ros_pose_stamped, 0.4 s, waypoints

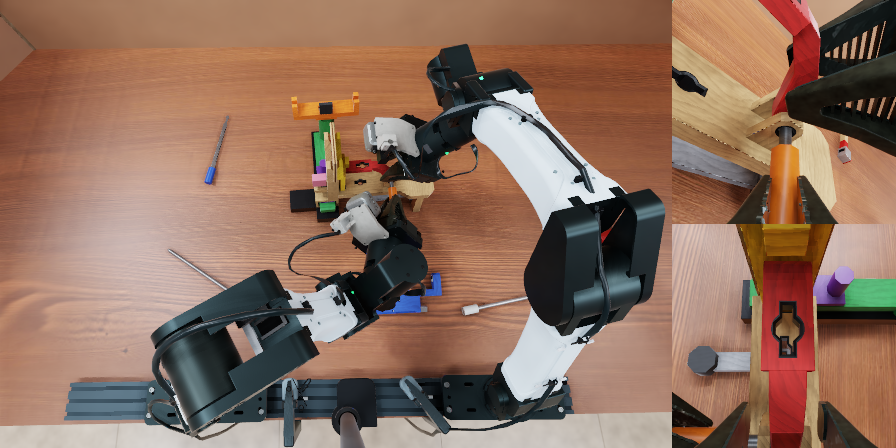R 377 -60 133, -4 59 -81, 100 7 1, 35. L 322 -73 107, 94 -22 -28, 5 -70 71, 13. Camera 62 30 787, 31 0 -95, -1 -100 0
right_pose: {position: {x: 0.3770, y: -0.0596, z: 0.1329}, orientation: {x: -0.647, y: -0.697, z: -0.213, w: 0.223}}
right_gripper: {position: 0.0353}
left_pose: {position: {x: 0.3222, y: -0.0726, z: 0.1073}, orientation: {x: 0.763, y: 0.240, z: 0.517, w: 0.305}}
left_gripper: {position: 0.0135}

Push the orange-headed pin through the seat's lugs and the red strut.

right_pose: {position: {x: 0.3763, y: -0.0596, z: 0.1322}, orientation: {x: -0.648, y: -0.697, z: -0.214, w: 0.220}}
right_gripper: {position: 0.0359}
left_pose: {position: {x: 0.3313, y: -0.0721, z: 0.1073}, orientation: {x: 0.763, y: 0.240, z: 0.517, w: 0.306}}
left_gripper: {position: 0.0014}
